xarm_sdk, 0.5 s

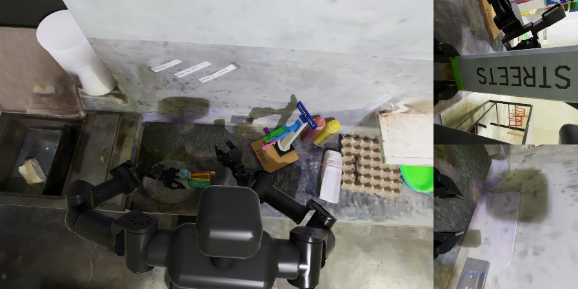R 462 26 131, 81 50 -32, 51 -86 -5, 46. L 256 156 127, -17 -95 -25, -98 18 0, 24. Camera 37 29 1284, 34 2 -94, 8 -100 1
right.set_servo_cartesian([461.8, 25.9, 130.6, -170.5, -71.3, 21.7])
right.set_gripper_position(361)
left.set_servo_cartesian([256.5, 156.1, 127.0, -179.2, -75.6, -101.2])
left.set_gripper_position(189)

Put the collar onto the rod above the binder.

right.set_servo_cartesian([420.1, 22.3, 31.0, -180.5, -69.1, 19.4])
left.set_servo_cartesian([256.3, 156.1, 126.8, -179.3, -75.6, -101.1])
left.set_gripper_position(0)
